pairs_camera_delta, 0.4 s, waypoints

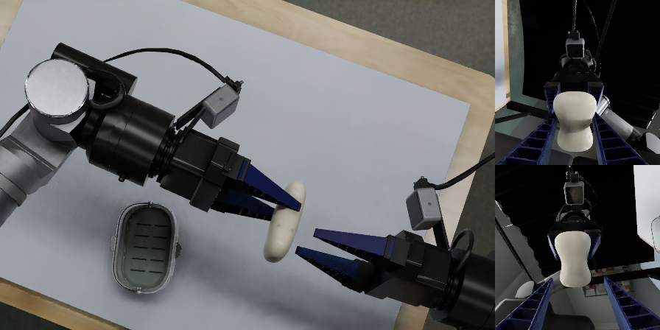R 74 88 857, -92 -37 -7, -22 36 91, 70. L 45 51 858, 93 37 7, 21 -36 -91, 47. Camera 1125, 0 -19 -98

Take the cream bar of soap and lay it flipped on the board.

R: position x=+52 y=+20 z=+5 rotation rx=+0.0 ry=+0.1 rz=+0.1 grip=+7 | L: position x=-54 y=-18 z=+22 rotation rx=+2.8 ry=-8.3 rz=+1.2 grip=-16
